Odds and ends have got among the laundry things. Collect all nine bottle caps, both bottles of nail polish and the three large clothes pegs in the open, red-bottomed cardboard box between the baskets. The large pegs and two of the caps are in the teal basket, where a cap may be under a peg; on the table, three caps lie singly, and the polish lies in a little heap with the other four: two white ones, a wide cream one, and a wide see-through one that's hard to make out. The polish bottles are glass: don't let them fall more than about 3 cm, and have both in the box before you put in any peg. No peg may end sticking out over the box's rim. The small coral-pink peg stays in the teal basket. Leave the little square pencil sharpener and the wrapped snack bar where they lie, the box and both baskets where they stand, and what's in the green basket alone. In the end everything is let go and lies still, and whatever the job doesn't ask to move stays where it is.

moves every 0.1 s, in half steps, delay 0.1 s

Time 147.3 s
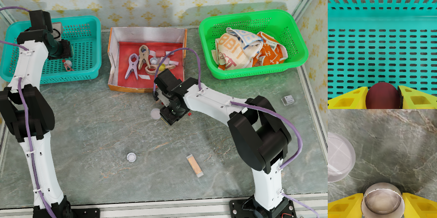C567 R508716335488598513573500569039 L401703397492588547599500517030

R508514496 L502384494516494499500
R508514496 L507382486510494497500
R508514496 L507384484510492497500
R508514496 L533390478508496496500
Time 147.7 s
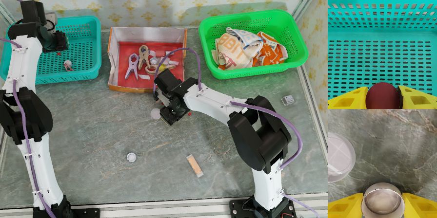C567 R508716335488598513573500569039 L401691397491585552599500517030

R508514496 L558416467500500494500
R508514496 L574416460498504494500
R508514496 L566414474504502494500
R508514496 L574414474506504494500
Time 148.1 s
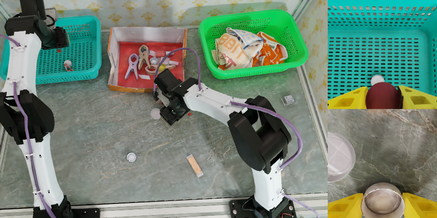C567 R508716335488598513573500569039 L406684394493586550599499516030

R508512496 L578416472508504494500
R508512496 L588420469506506494500
R508512496 L574428474506504494500
R508512496 L576442472504506494500
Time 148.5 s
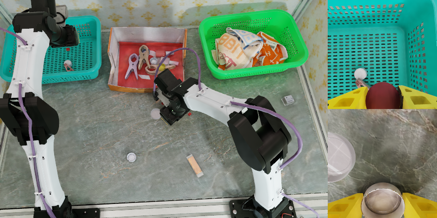C567 R508716335488598513573500569039 L418678392497587550599497511030

R508512496 L576454468502504494500
R508512496 L586452465500506494500
R508512496 L572450470502504494500
R508512496 L576450472502506494500
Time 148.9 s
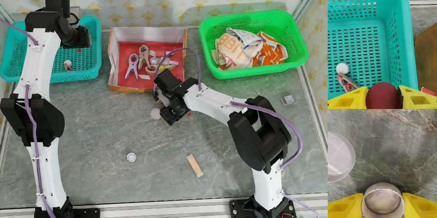C567 R508716335488598513573500569039 L429678389501588547600496505030

R508512496 L574450472500504494500
R508512496 L584450471500506494500
R508512496 L596458469500508494500
R508512496 L600486467494510496500
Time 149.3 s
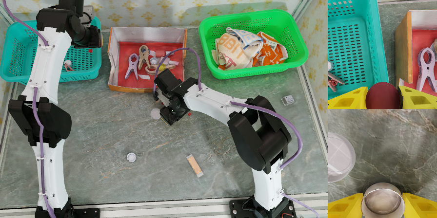C567 R508716335488598513573500569039 L440674386505589546600495500030

R508512496 L598500465490510495500
R508512496 L563496475494504496500
R508512496 L561512479494502496500
R508512496 L565526478490504497500
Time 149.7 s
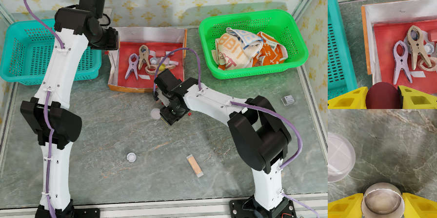C567 R508716335488598513573500569039 L454672383509589544600494492030

R508512496 L580534474490506497500
R508512496 L569528478492506498500
R508510496 L563542479492504498500
R508510496 L555560485492500498500
